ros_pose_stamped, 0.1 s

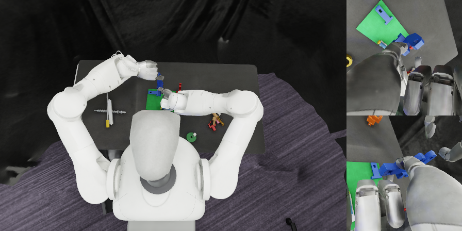R 471 11 164, 54 81 -24, 7 23 97, 16, tips -36 -86 194, -35 -110 193, -17 -77 100, 3 -78 93, 23 -84 83. L 523 27 235, 42 -23 -88, -4 -97 23, 29, tips -45 76 198, -43 114 198, -20 75 101, 1 77 96, 18 80 85. Camera -9 -42 1240, 30 -2 -95, -2 -100 1
right_pose: {position: {x: 0.4712, y: 0.0107, z: 0.1636}, orientation: {x: 0.203, y: 0.759, z: 0.585, w: 0.200}}
right_gripper: {position: 0.0164}
right_thumb: {thumb_x: -0.0360, thumb_y: -0.0864, thumb_z: 0.1935}
right_index: {index_x: -0.0347, index_y: -0.1101, index_z: 0.1934}
right_middle: {middle_x: -0.0172, middle_y: -0.0773, middle_z: 0.0998}
right_ring: {ring_x: 0.0027, ring_y: -0.0784, ring_z: 0.0932}
right_little: {little_x: 0.0226, little_y: -0.0837, little_z: 0.0834}
left_pose: {position: {x: 0.5232, y: 0.0273, z: 0.2353}, orientation: {x: 0.969, y: 0.007, z: 0.217, w: 0.119}}
left_gripper: {position: 0.0292}
left_thumb: {thumb_x: -0.0446, thumb_y: 0.0761, thumb_z: 0.1976}
left_index: {index_x: -0.0433, index_y: 0.1143, index_z: 0.1980}
left_middle: {middle_x: -0.0197, middle_y: 0.0749, middle_z: 0.1006}
left_ring: {ring_x: 0.0008, ring_y: 0.0770, ring_z: 0.0957}
left_little: {little_x: 0.0180, little_y: 0.0803, little_z: 0.0853}

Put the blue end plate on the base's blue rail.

right_pose: {position: {x: 0.4713, y: 0.0137, z: 0.1645}, orientation: {x: 0.204, y: 0.757, z: 0.588, w: 0.199}}
right_gripper: {position: 0.0000}
right_thumb: {thumb_x: -0.0360, thumb_y: -0.0863, thumb_z: 0.1936}
right_index: {index_x: -0.0347, index_y: -0.1100, index_z: 0.1934}
left_pose: {position: {x: 0.5232, y: 0.0286, z: 0.2356}, orientation: {x: 0.969, y: 0.002, z: 0.220, w: 0.115}}
left_gripper: {position: 0.0283}
left_thumb: {thumb_x: -0.0447, thumb_y: 0.0761, thumb_z: 0.1976}
left_index: {index_x: -0.0434, index_y: 0.1145, index_z: 0.1981}
left_little: {little_x: 0.0180, little_y: 0.0804, little_z: 0.0853}
